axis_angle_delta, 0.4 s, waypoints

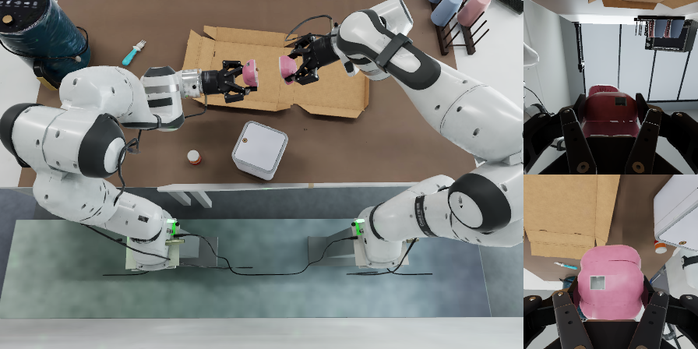R 413 -66 268, 1 74 -67, -100 -1 -2, 65. L 420 34 205, 7 -100 0, 100 7 -1, 64. Camera -156 16 1131, 27 0 -96, -1 -100 0

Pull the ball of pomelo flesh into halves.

right position: 0.0 -0.7 -0.2; rotation: -0.56 0.01 0.83 1.9; gripper: 2.5
left position: -0.9 0.8 0.0; rotation: 0.52 -0.80 -0.30 0.7; gripper: 2.4
